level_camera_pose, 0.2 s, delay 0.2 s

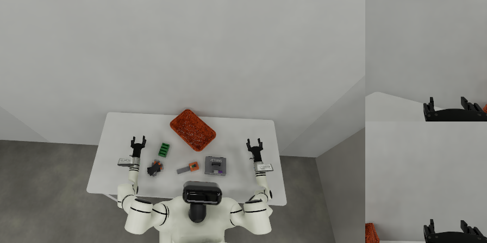R 431 1244 545, -7 -13 99, 99 10 8, 61. L -298 1262 575, 4 -2 100, 97 -24 -5, 61. Camera 1405, -1 87 48, 100 1 0
R608811386493487599599510508061 L426816394504498600597476495061

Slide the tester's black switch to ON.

R595803390458499591590514541061 L427801401529520594592468478061
